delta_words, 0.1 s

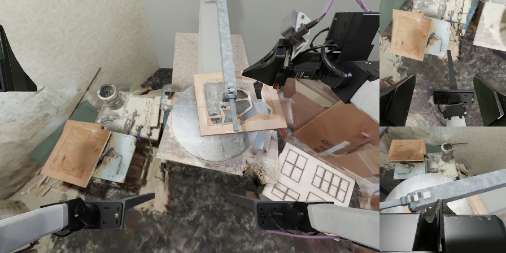R 151 387 281, -93 25 28, 29 1 96, 0. L -356 291 184, -1 88 48, 100 2 -2, 87. Camera 611, 0 95 32, 100 0 0

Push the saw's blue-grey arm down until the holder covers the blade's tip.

R left 28 down 4 away 18 cw 2 L right 0
